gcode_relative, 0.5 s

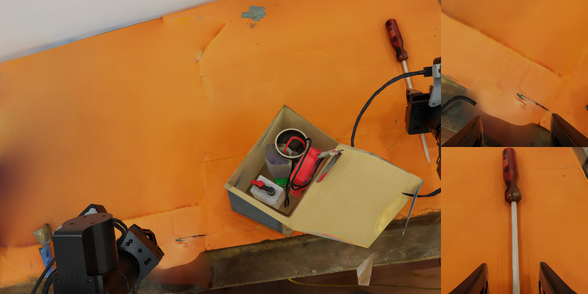R 413 -343 52, 80 -10 -59, -12 -99 0, 39. L 226 216 141, 43 7 -90, 48 -87 16, 52. Camera 151 -35 713, 35 13 -93, -17 -96 -20

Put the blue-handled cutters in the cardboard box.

T2 G91 G1 X-11.5 Y56.1 Z-16.7 A4.9 B-7.5 C-2.1 S51.5
